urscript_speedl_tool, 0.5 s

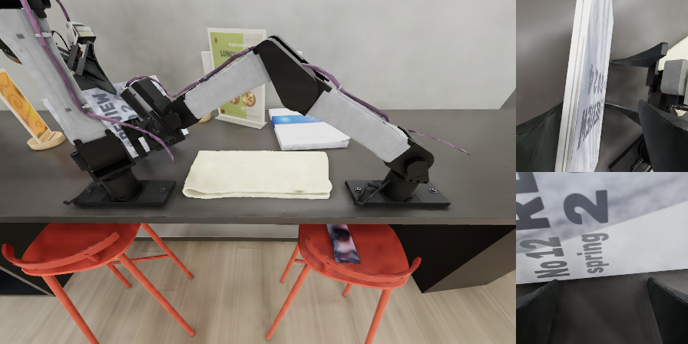R -322 324 521, -64 49 59, 68 0 74, 87. L -422 174 560, 64 61 47, 77 -46 -44, 69. Camera 343, 0 64 77, 100 0 0

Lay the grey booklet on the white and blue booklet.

speedl(in_tool([0.007, 0.000, -0.012, 0.00, -0.01, 0.00]), a=5) # right
rq_move(0) # right
speedl(in_tool([-0.014, 0.024, -0.010, 0.02, 0.06, 0.23]), a=5) # left
rq_move(55) # left
